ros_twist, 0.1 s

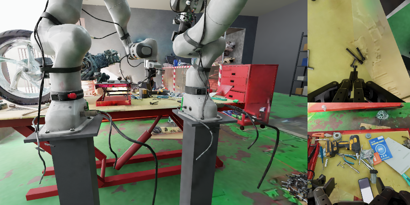R 349 -352 384, 46 1 -89, -1 -100 -2, 90. L 317 -123 70, 2 2 -100, -89 45 -1, 5. Camera -685 87 233, 95 -22 -22, -23 -97 0

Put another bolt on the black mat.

right_twist: {linear: {x: 0.000, y: 0.000, z: 0.000}, angular: {x: 0.00, y: 0.00, z: 0.00}}
right_gripper: {position: 0.090}
left_twist: {linear: {x: 0.002, y: 0.023, z: 0.007}, angular: {x: 0.02, y: 0.00, z: 0.22}}
left_gripper: {position: 0.000}
